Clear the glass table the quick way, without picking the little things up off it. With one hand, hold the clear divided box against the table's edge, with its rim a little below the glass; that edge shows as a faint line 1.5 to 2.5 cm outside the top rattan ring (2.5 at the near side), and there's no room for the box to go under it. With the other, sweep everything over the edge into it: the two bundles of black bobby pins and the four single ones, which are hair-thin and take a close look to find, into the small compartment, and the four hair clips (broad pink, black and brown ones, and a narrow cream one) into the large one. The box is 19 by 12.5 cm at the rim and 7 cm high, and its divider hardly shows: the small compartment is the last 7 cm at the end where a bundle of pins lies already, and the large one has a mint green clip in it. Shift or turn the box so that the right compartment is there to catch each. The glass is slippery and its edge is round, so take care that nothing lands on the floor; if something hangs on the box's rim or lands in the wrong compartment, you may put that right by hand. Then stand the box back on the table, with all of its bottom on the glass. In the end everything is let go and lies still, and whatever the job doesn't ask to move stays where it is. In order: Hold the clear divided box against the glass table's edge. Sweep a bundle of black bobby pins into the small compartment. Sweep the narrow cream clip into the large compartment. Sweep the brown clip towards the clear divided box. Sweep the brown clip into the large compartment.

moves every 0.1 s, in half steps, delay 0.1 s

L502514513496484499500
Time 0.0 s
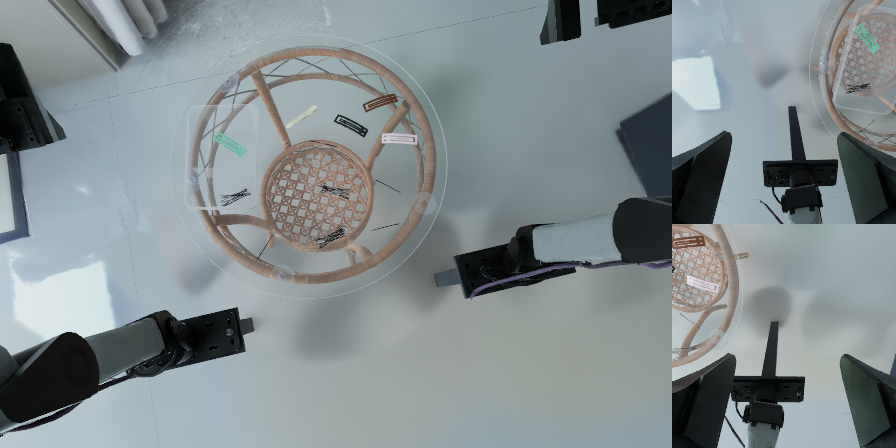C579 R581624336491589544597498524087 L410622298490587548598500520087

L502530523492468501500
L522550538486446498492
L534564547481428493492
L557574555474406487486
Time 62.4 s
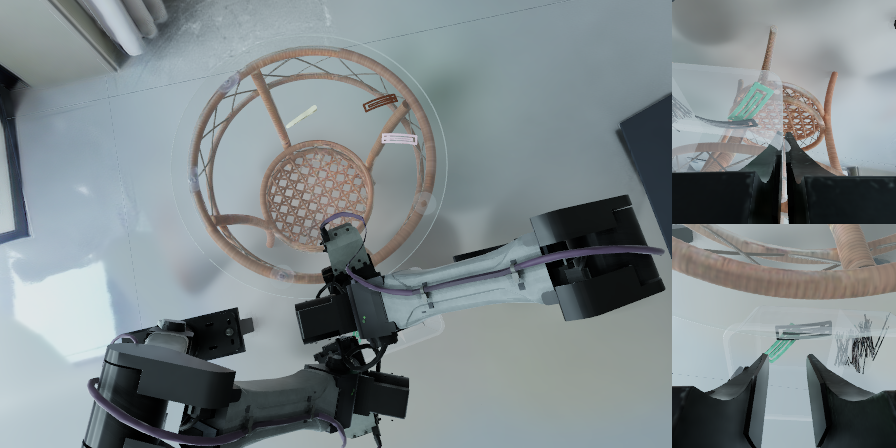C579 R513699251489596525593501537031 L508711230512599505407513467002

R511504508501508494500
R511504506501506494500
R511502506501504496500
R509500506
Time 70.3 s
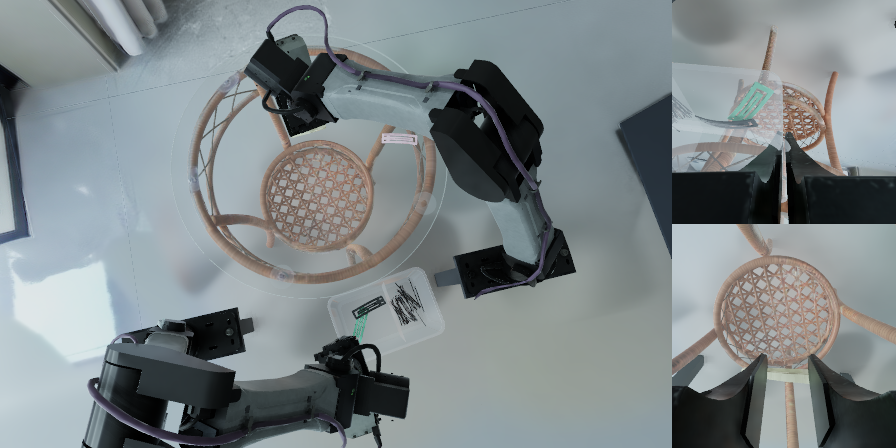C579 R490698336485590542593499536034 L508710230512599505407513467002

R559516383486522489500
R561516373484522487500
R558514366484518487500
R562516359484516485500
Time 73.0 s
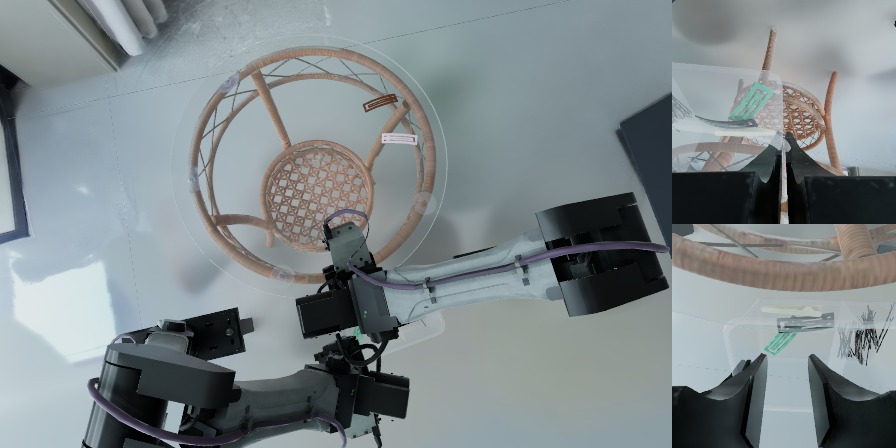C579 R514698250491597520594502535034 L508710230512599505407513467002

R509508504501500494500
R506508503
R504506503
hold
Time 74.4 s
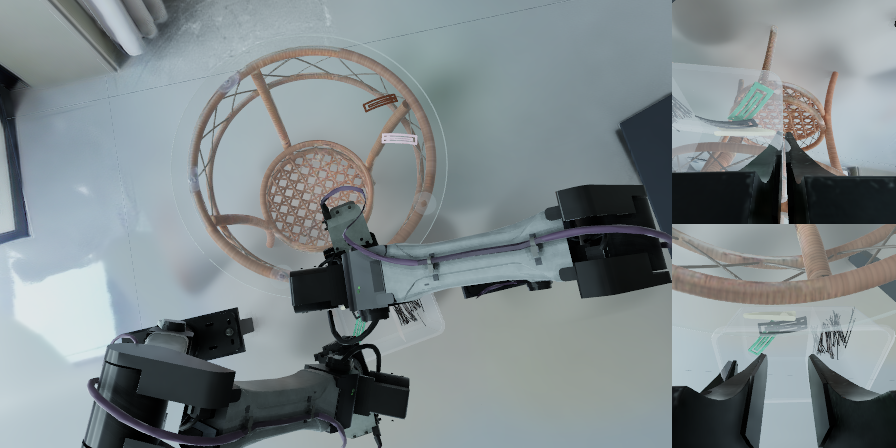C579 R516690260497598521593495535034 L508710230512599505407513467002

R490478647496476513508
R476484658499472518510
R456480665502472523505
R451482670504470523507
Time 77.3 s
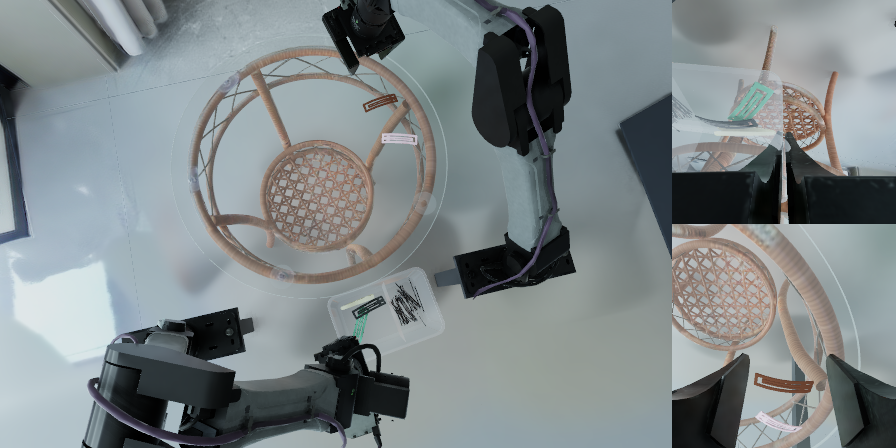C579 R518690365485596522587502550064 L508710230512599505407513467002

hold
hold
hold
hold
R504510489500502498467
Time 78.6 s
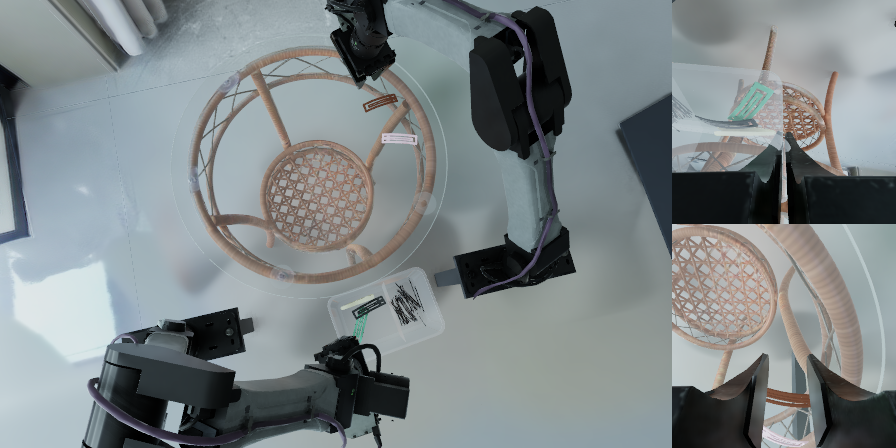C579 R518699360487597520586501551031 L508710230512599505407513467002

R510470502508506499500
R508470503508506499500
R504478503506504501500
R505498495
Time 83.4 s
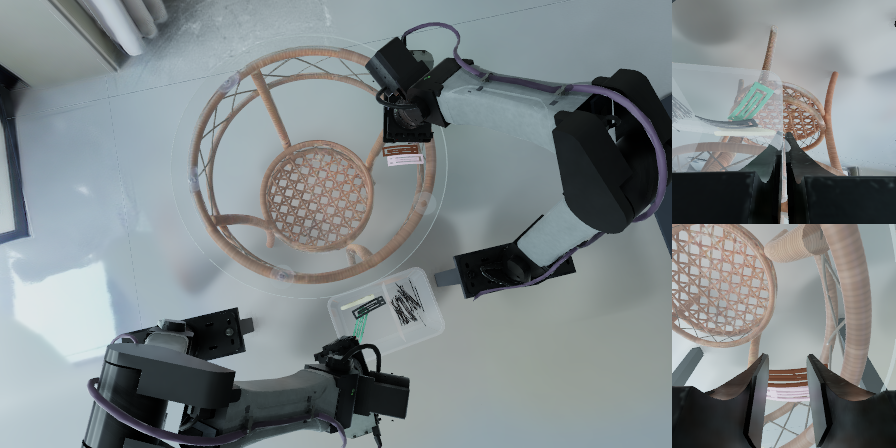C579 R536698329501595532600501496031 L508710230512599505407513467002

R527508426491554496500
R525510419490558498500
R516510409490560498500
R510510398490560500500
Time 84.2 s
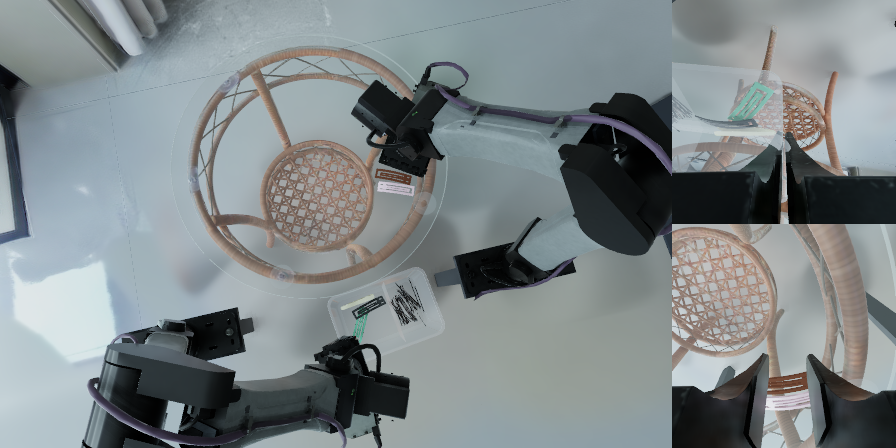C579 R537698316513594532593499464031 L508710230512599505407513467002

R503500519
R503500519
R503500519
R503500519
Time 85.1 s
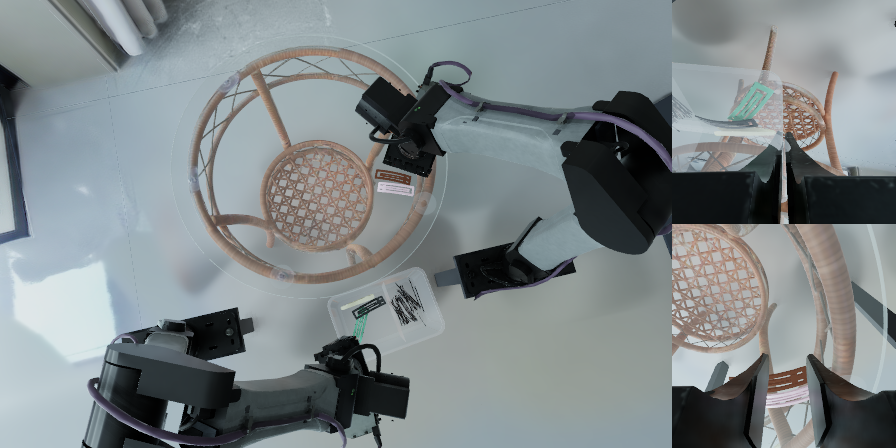C579 R540698314517595527593494464031 L508710230512599505407513467002

R477438539514500513500
R472446542518502515500
R473452540517502517500
R470454541519502518500
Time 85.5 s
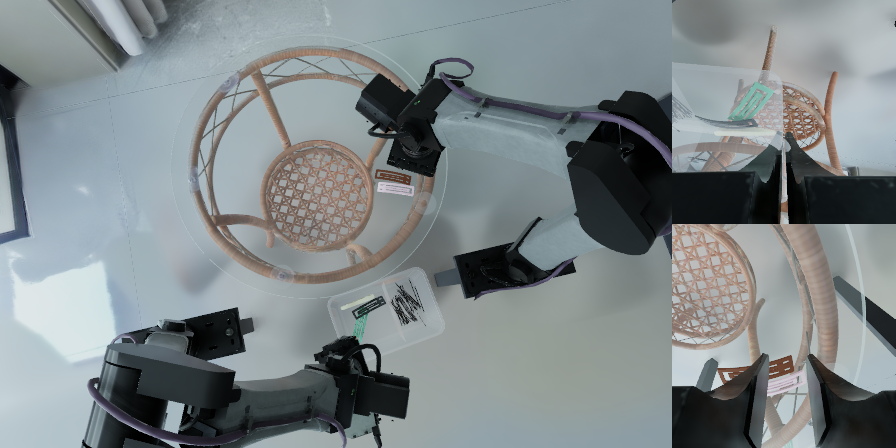C579 R541695313520595524593489465031 L508710230512599505407513467002

R470454543519502520500
R468454543519502520500
R471460539517500517500
R479474529512500512500
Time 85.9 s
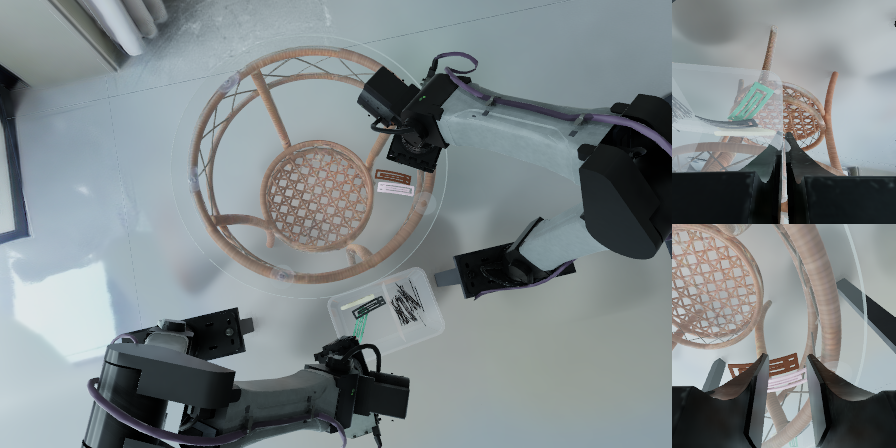C579 R540692316516595527593494464031 L508710230512599505407513467002

R487492516507500505500
R492500511506500503500
R490500510506500503500
R492500509
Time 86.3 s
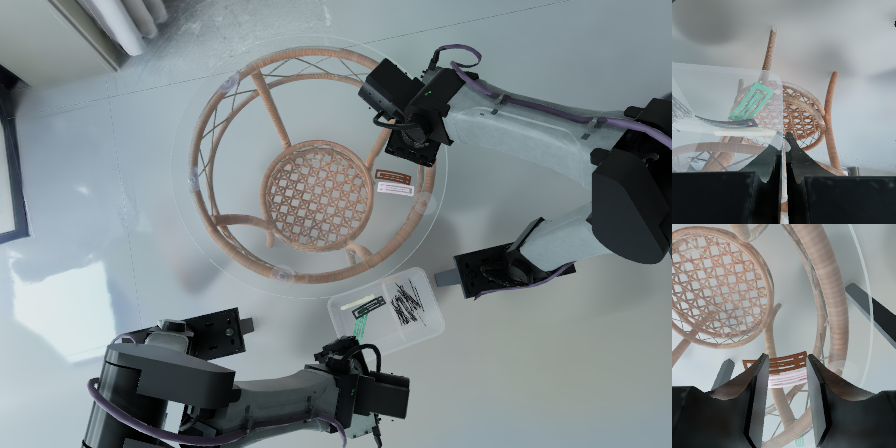C579 R538690317514594530593498464031 L508710230512599505407513467002

R495500505
R497502504
hold
hold
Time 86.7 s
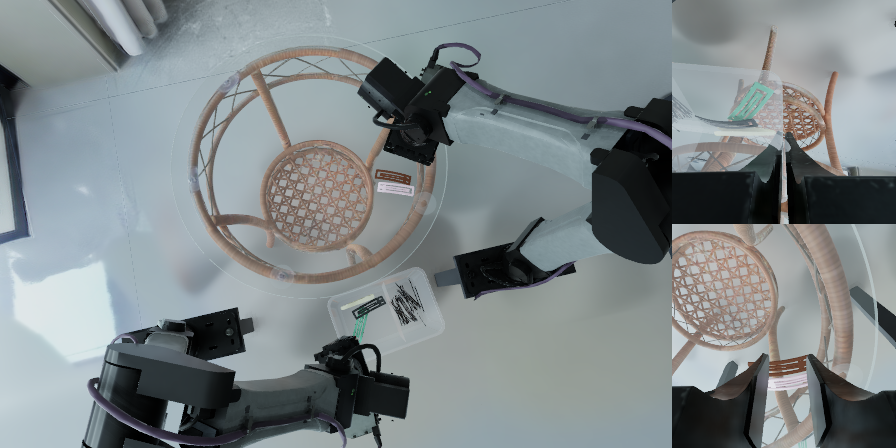C579 R538689319513594532593500464031 L508710230512599505407513467002

hold
hold
R501502496
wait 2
R500496498
R500486500
R500480502
R500482500
R505488495
R510494490
R510494490
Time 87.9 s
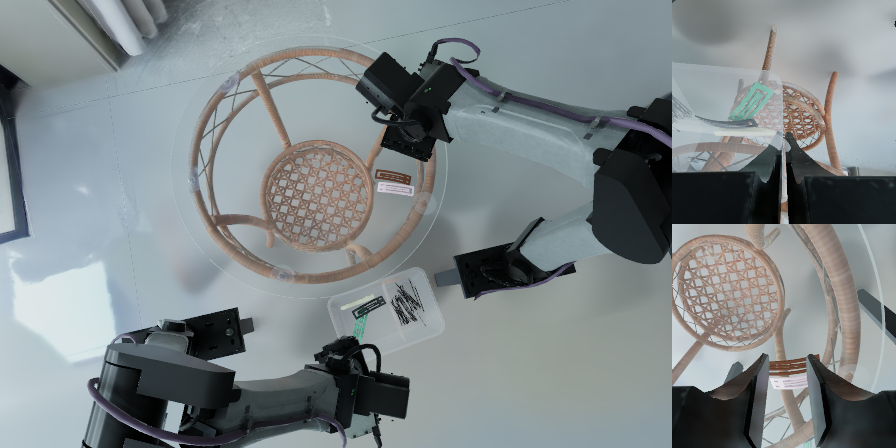C579 R536688320511594533593502464031 L508710230512599505407513467002

R510494490
R510494490
R510494492
R507494493
R505494497
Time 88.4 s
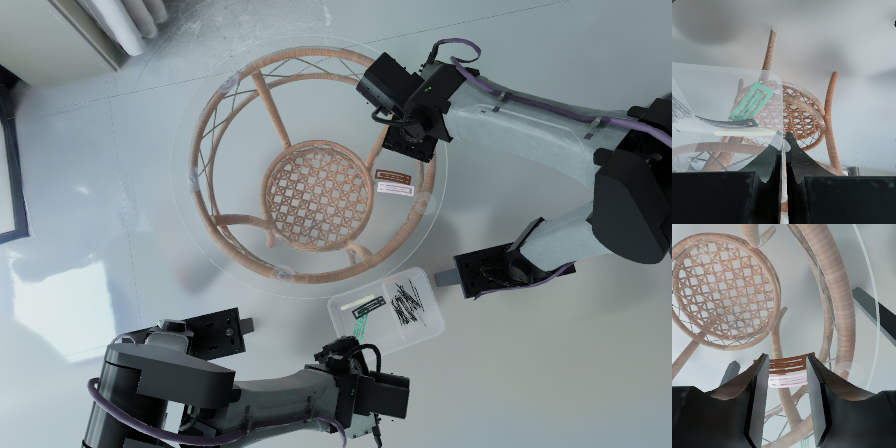C579 R537688319513594532593500464031 L508710230512599505407513467002

R500496498
hold
hold
hold
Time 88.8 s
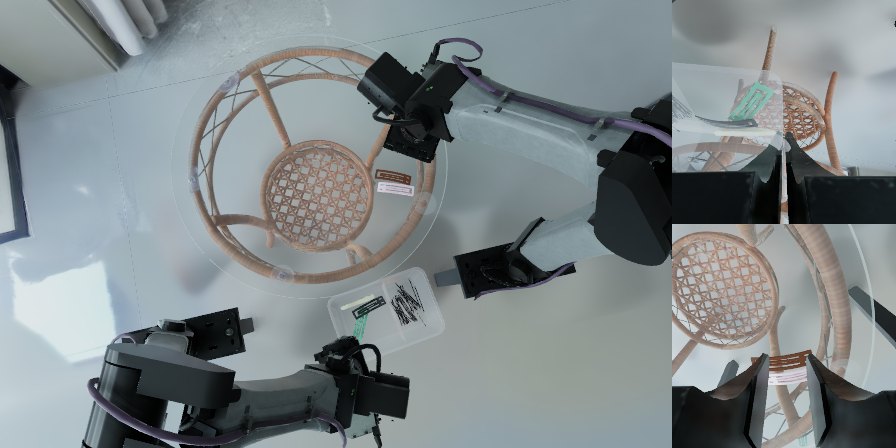C579 R537687319513594532593499464031 L508710230512599505407513467002

R480502523500492510512
R458502543501482518512
R441510571502476525527
R429526589501472527520
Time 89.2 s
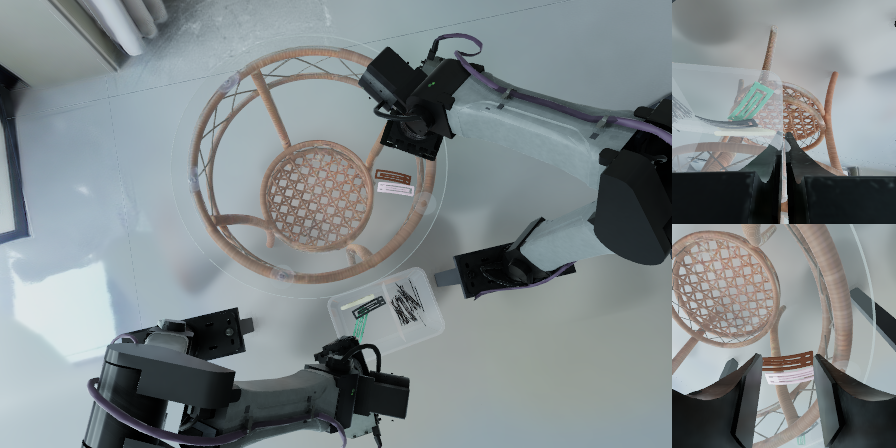C579 R536686321510594532594502467046 L508710230512599505407513467002

R445544569499478518515
R464550542496486509500
R476536520497492506500
R479524517499494506500
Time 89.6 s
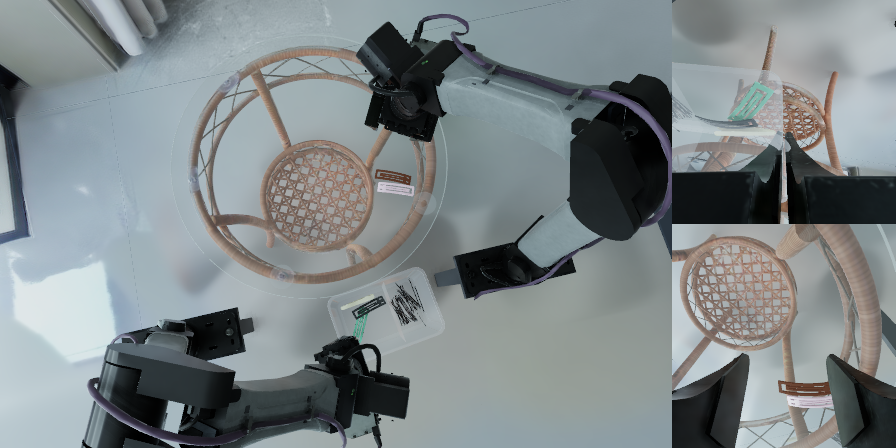C579 R532689329503595532596506473064 L508710230512599505407513467002

R479518517499496508500
R479518515501496508500
R479518513499498508500
R482520511499498508500
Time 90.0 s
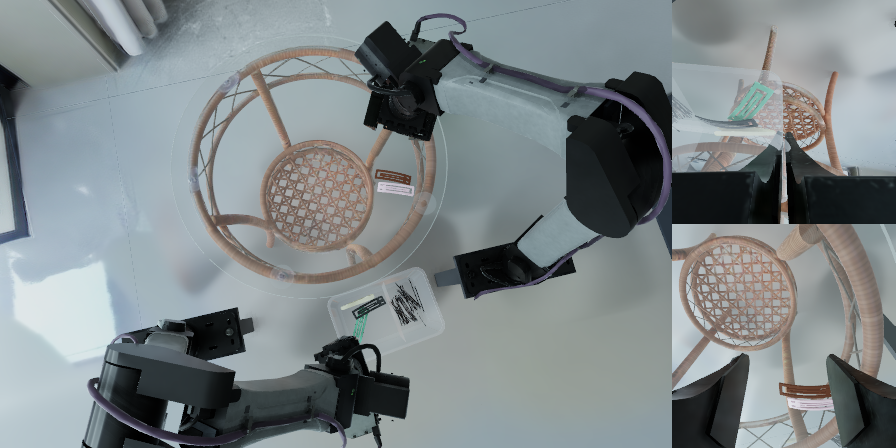C579 R531690330503595532596506474064 L508710230512599505407513467002

R486518510499498506500
R488508508
R493504505
hold
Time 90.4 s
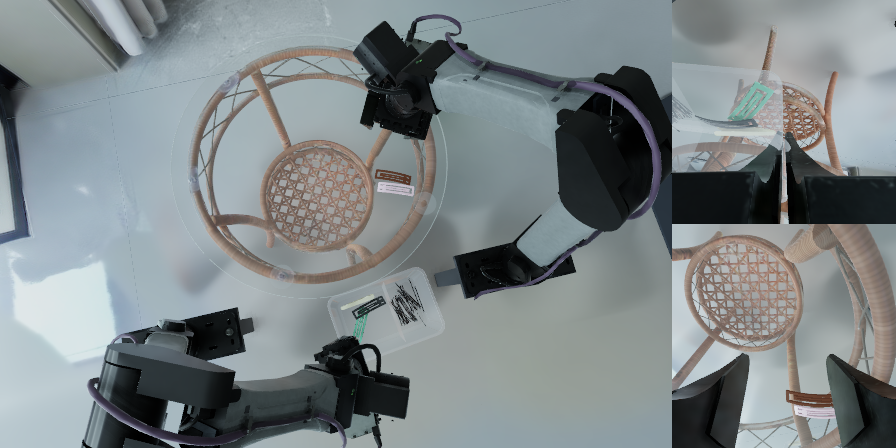C579 R530692331500595531596508475064 L508710230512599505407513467002

hold
R502502498
R503502496
R505502497
R505502497
R503502496
R503502496
R503502496
R502500498
R516508480495500493467
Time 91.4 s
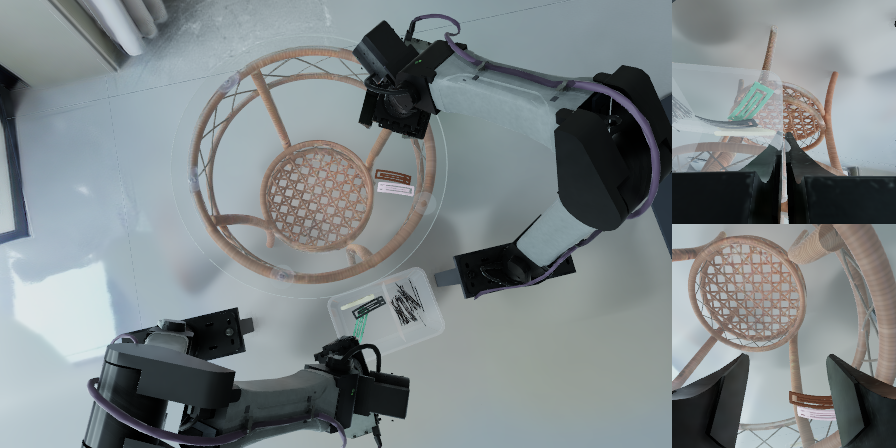C579 R529692332499595532596509475064 L508710230512599505407513467002

R527516464494502489467
R540522448491502482479
R550526438489502480500
R537514450493502482500
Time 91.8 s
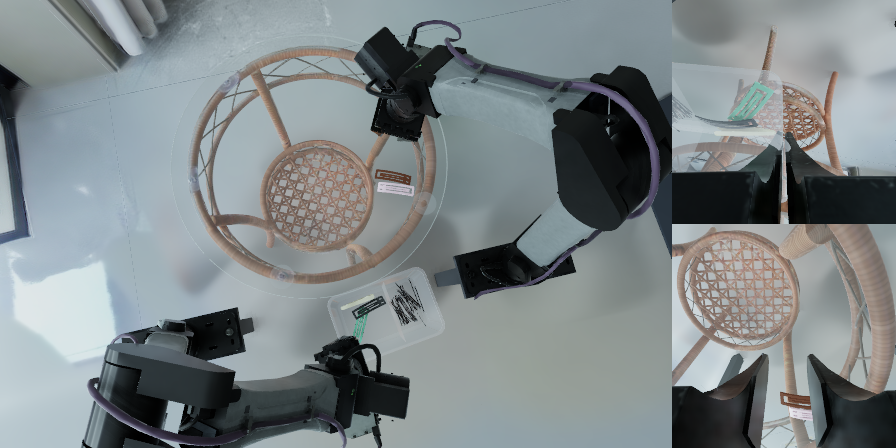C579 R531695329502596529597505475032 L508710230512599505407513467002

R526502466498502487500
R518492481501502492500
R515490482501502494500
R515490482501502494500
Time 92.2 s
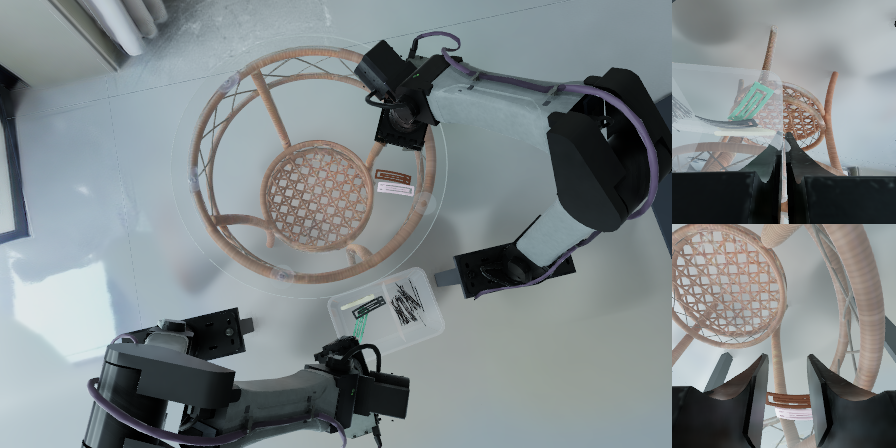C579 R534697326506596527597501475032 L508710230512599505407513467002

R515490482
R513490484
R510492492
R493502495504502503500
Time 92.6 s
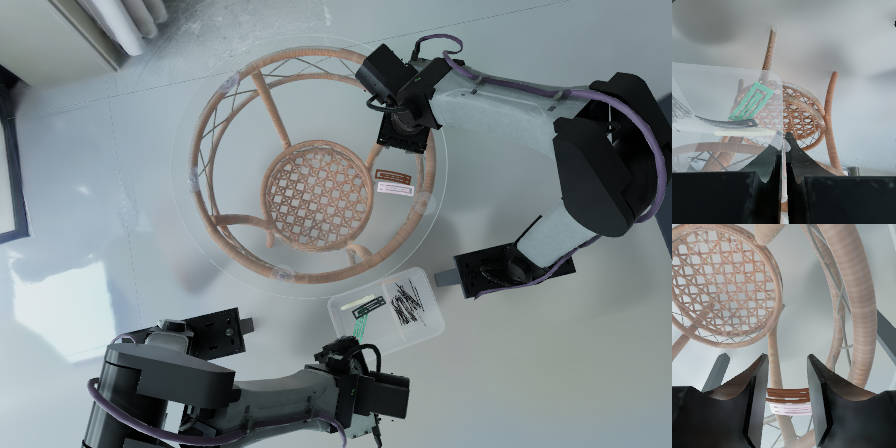C579 R535696324508596527597500474032 L508710230512599505407513467002

R479510494507502507500
R473518481506502509500
R468520476506504509500
R476512465505508507500
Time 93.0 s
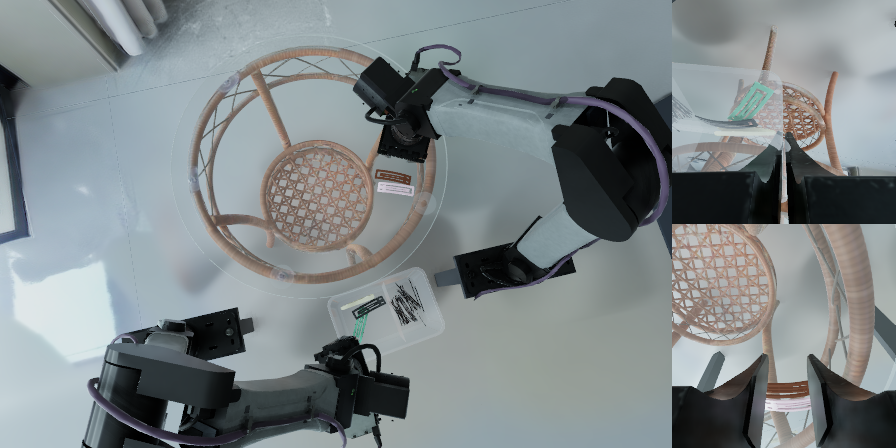C579 R535698319510596526597497474032 L508710230512599505407513467002

R486506453502512502500
R488506443500522502500
R489506435498530502500
R486506420496534499500
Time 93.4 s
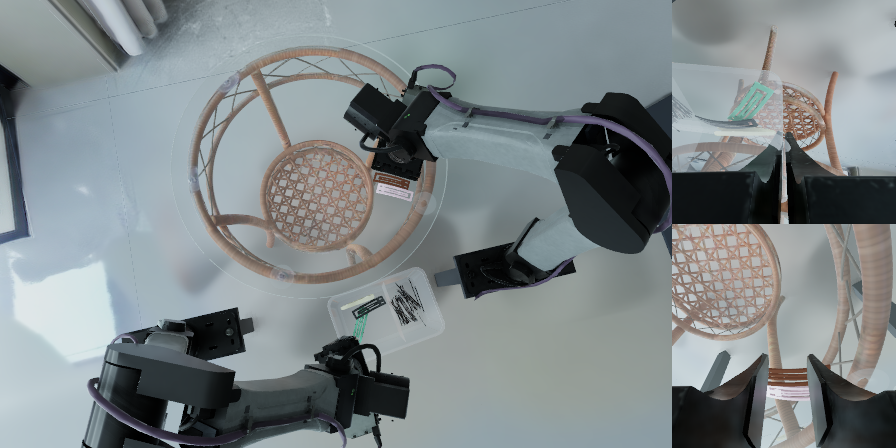C579 R532698311510595528595500468032 L508710230512599505407513467002

R484506408496536499500
R465508398494530499500
R451508398492526499500
R448508401492512499500
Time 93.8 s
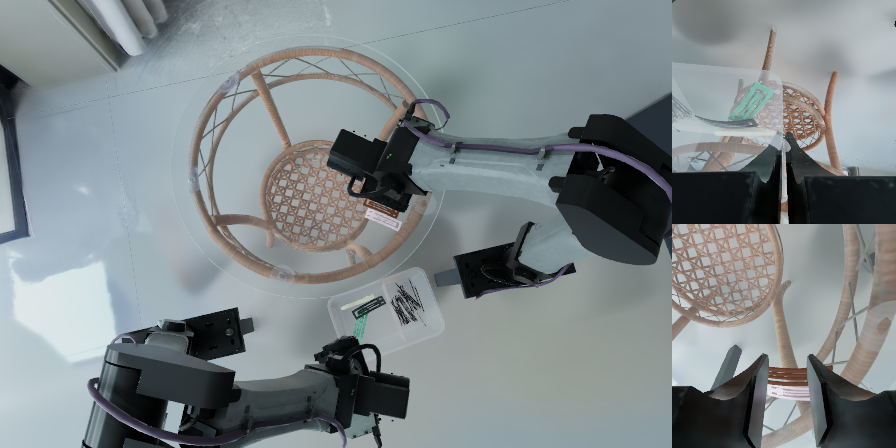C579 R527698298511595528591501460032 L508710230512599505407513467002

R444510405490500498500
R443508411490478500500
R438510412492460501500
R439510420493450503500
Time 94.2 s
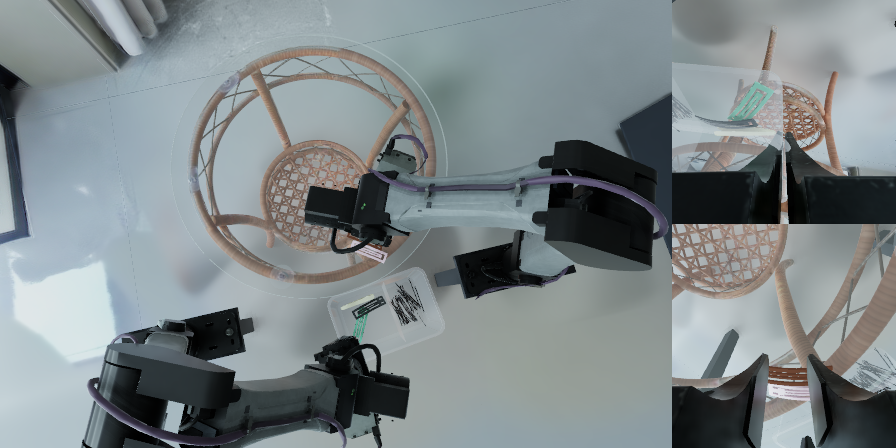C579 R519698283509596528594501466032 L508710230512599505407513467002

R438510426495444503500
R446510429493448505500
R448510428491452505500
R470510419490472500500
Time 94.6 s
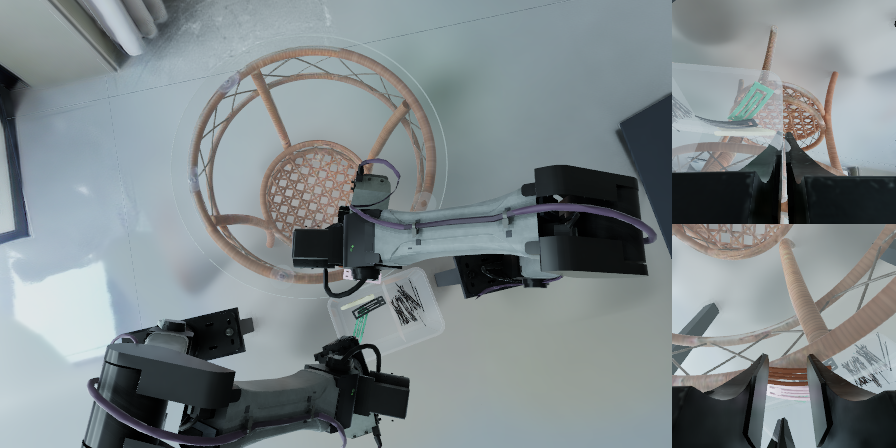C579 R514698271502596529600501490032 L508710230512599505407513467002

R489510411487492496500
R494510399487500494500
R499512392489504492500
R504508430495502493500
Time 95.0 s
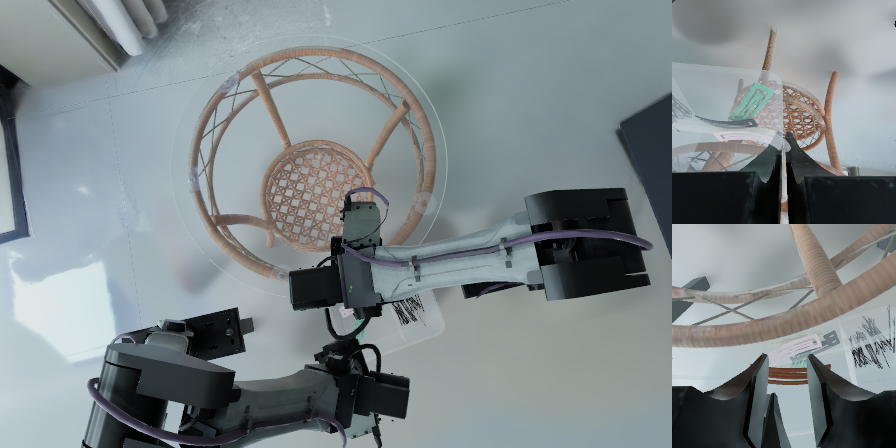C579 R512698258499596527600501500032 L508710230512599505407513467002

R512506470501502494500
R511506498501504494500
R507506505501504494500
R507506505501504496500
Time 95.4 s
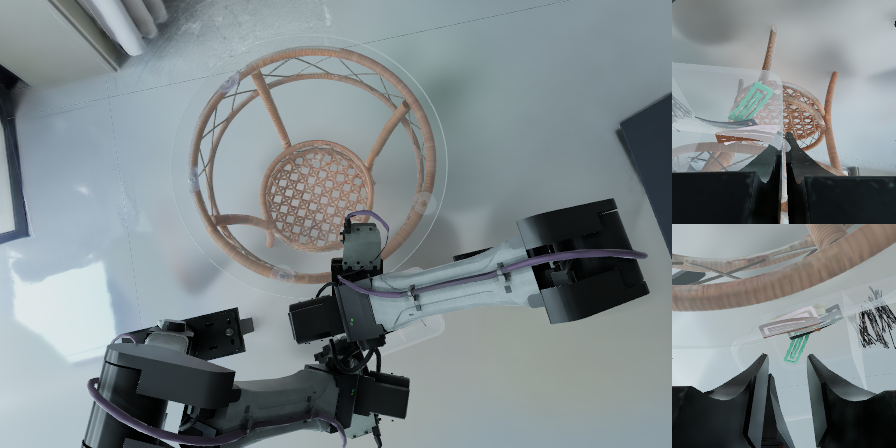C579 R513698251499596527600501501032 L508710230512599505407513467002

R507506505
R507506505
R507506505
R507506505
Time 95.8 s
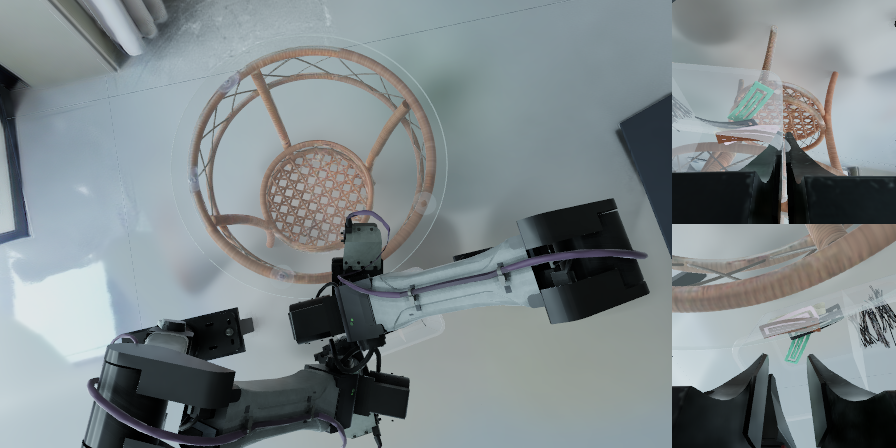C579 R513698251499596527600501500032 L508710230512599505407513467002

R506506503
R506506503
R504506503
R504506503
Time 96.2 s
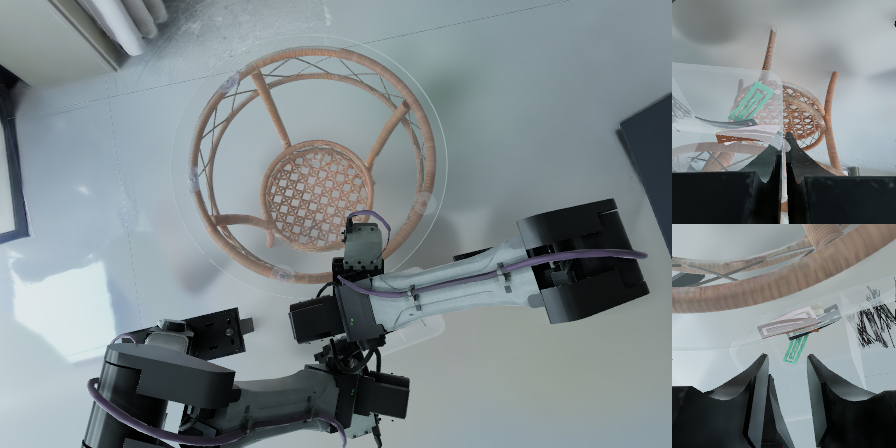C579 R513698251500596527600500500032 L508710230512599505407513467002

R504506503
R502506502
R502504500
R502504500
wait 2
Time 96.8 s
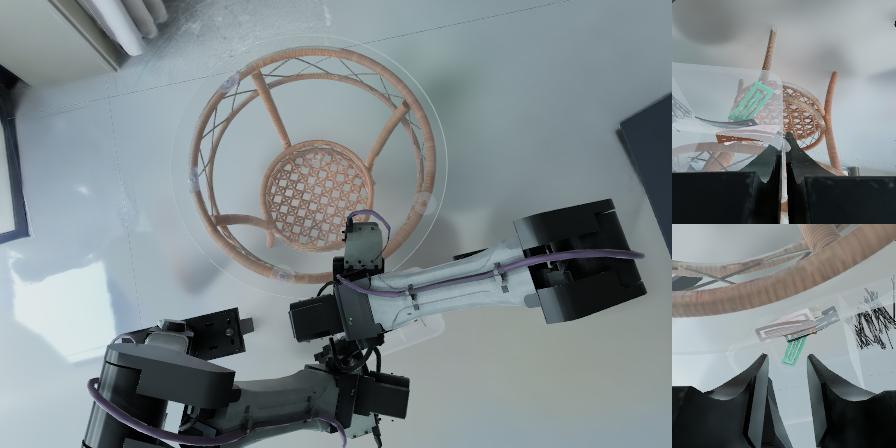C579 R514699252501596527600499500032 L508710230512599505407513467002

hold
R510496514499500496500
R517492527499500494500
R524480547495504493500
R527468556493506495500
R527448586496514497500
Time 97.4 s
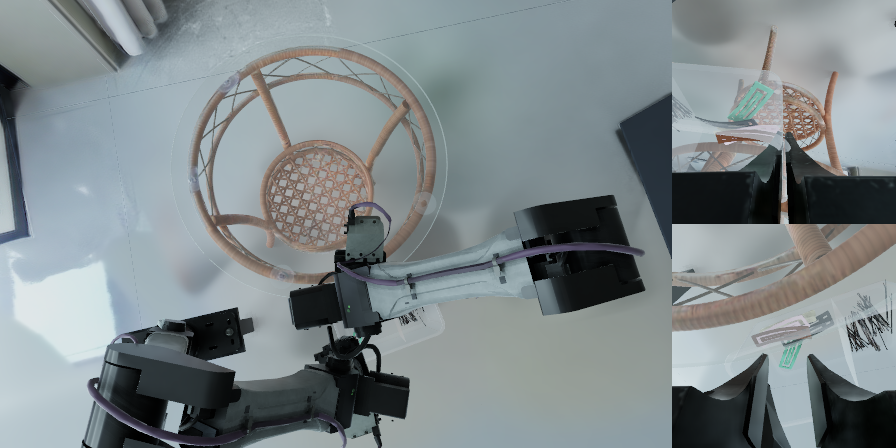C579 R515699255504597524600497497032 L508710230512599505407513467002

R525432608498518500500
R519414621497518506500 L504498489
R513402630496518509500 L508496475
R517398635496520511500 L514474468
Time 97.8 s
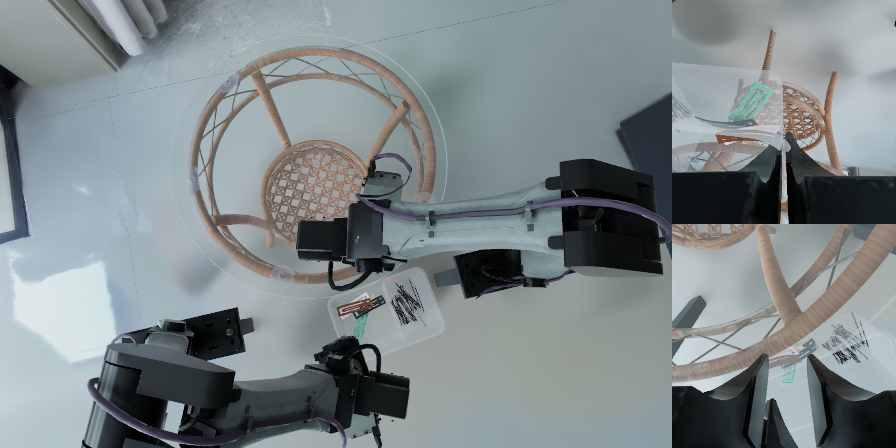C579 R520692274511597521598494480032 L508710230512599505407513467002

R521398636498522514500 L520454459
R540406629496522511500 L519414471
R555410624496522511500 L511382486
R571414616496524511500 L500362500
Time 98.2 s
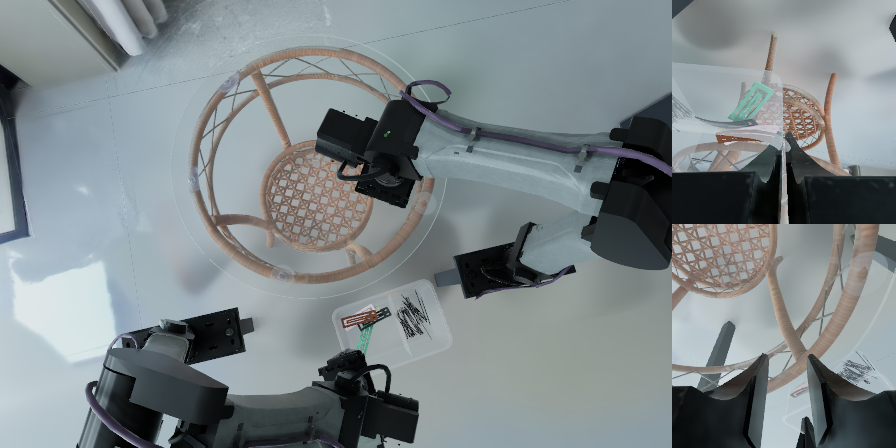C579 R527681299513598518592495460032 L510704224512599505406513468002

R582416610498524514500 L495358505
R596422598500524514500 L474388530
R606428592503522515500 L454418555503496507499
R616436580504522513500 L429454593503498509499
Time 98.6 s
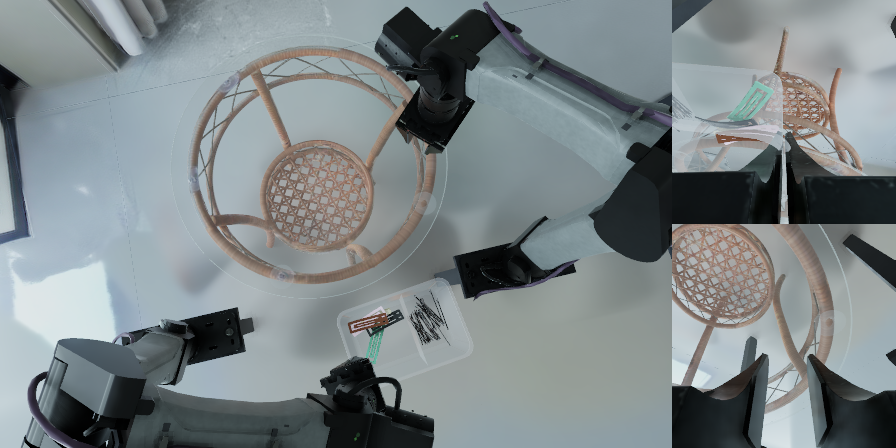C579 R543673318515598512580495441032 L511684225516599504407516467002

R620440576506522513500 L418476619503500507499
R614452569506520513500 L404498637501506506499
R606462566504518511500 L400510639499510508499
R584466556504512511500 L417514623497516506499
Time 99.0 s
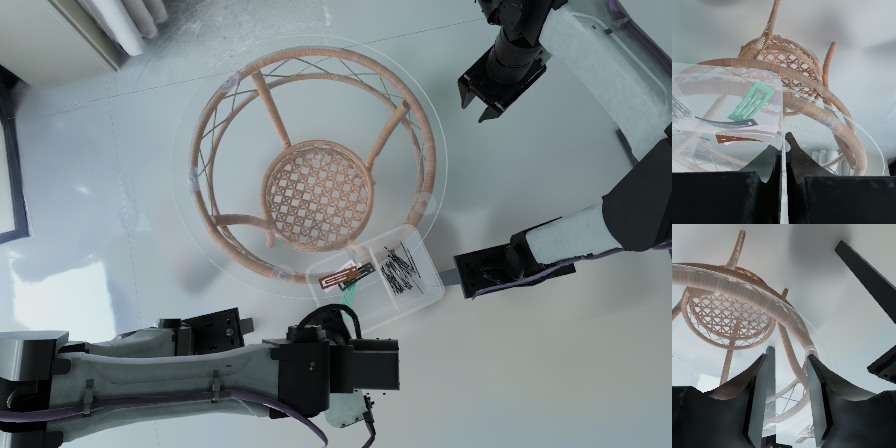C579 R566668330515599506566495425032 L498680246514599507410515460002

R568470553506510509500 L432514606496520501499
R546476539507506505500 L456524574496522499499
R532476528510504500500 L471534550494522497499
R512476522510500500500 L496538522495522495499
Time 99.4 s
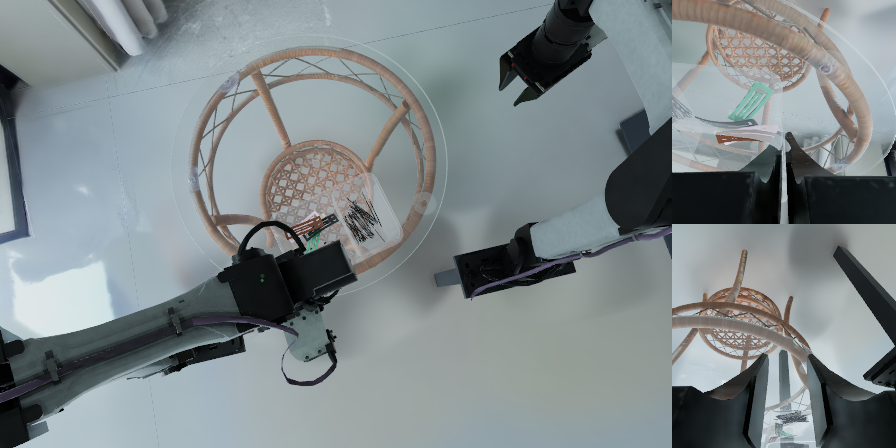C579 R580667336514599504557495418032 L484682265508599508410511459002

R502478521512498500500 L513536506495518491499
R500478520512496500500 L526528501498514487499
R500478520512496500500 L526528501498508489499
R500478520512496500500 L522522500496506489499
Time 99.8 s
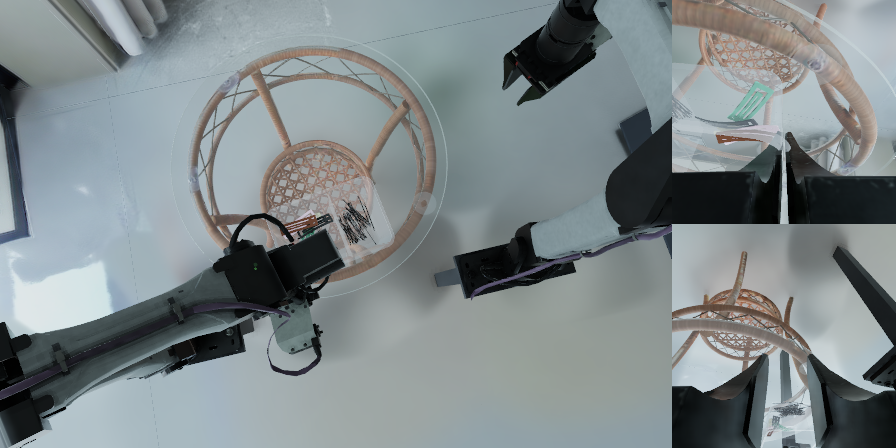C579 R580666336514599504556495417032 L482686267508599507407509465002

R500478520512496500500 L520518500495504491499
R501480518510496500500 L519514497495504493499
R500484514508498501500 L517514497495502493499
R500490510506498501500 L517514497495502493499
